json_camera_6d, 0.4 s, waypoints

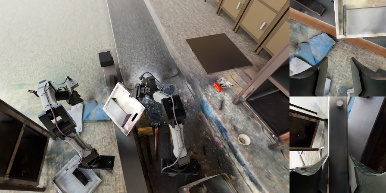R -94 -7 1095, -86 -4 51, 51 3 86, 33. L -417 9 960, 63 -10 77, 64 64 -44, 42. Camera 1362, 0 -56 -83
{"right": {"position": [-0.094, -0.007, 1.095], "rotation": [0.054, -0.998, 0.007, 0.508, 0.034, 0.861], "gripper": 0.033}, "left": {"position": [-0.417, 0.009, 0.960], "rotation": [0.442, -0.765, -0.469, 0.636, 0.636, -0.437], "gripper": 0.042}}

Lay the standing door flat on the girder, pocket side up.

{"right": {"position": [-0.052, 0.022, 1.209], "rotation": [0.198, -0.895, 0.401, 0.176, 0.434, 0.883], "gripper": 0.000}, "left": {"position": [-0.417, 0.009, 0.960], "rotation": [0.442, -0.764, -0.470, 0.636, 0.636, -0.437], "gripper": 0.042}}
